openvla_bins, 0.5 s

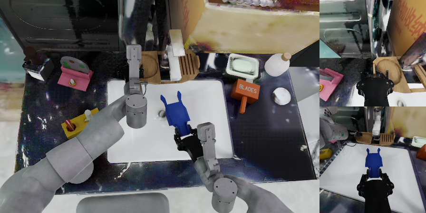R 80 82 864, -34 -60 73, 94 -25 23, 38. L -107 -145 922, -17 -63 75, 98 -7 16, 6. Camera 1012, 13 -34 -93

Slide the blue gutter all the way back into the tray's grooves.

124 118 134 129 128 127 0 128 128 128 128 128 128 0
